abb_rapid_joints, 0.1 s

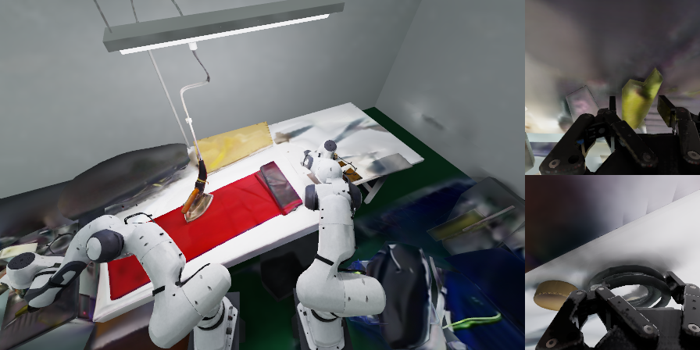R joints -8 72 -7 -59 19 160 -19, 859 -408 12, 49 -6 -87, 13 99 0, 70. L joints 41 77 54 -77 -55 150 -22, 88 1030 31, -24 44 -87, -87 -50 -1, 55. Camera -108 -2 1089, 63 -1 -78, -5 -100 -3
T_ROB_R: MoveAbsJ [-8.1,72.1,-6.8,-58.7,19.0,159.9,-18.9], vmax, fine, tool0;
T_ROB_R: g_MoveTo 70.1;
T_ROB_L: MoveAbsJ [41.3,77.3,53.7,-76.9,-55.4,150.3,-22.3], vmax, fine, tool0;
T_ROB_L: g_MoveTo 55.4;

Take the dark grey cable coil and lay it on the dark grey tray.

T_ROB_R: MoveAbsJ [-7.7,66.8,-7.2,-63.0,18.9,158.8,-19.0], vmax, fine, tool0;
T_ROB_R: g_MoveTo 29.7;
T_ROB_L: MoveAbsJ [37.6,71.8,56.5,-82.3,-54.3,147.9,-21.1], vmax, fine, tool0;
T_ROB_L: g_MoveTo 55.3;
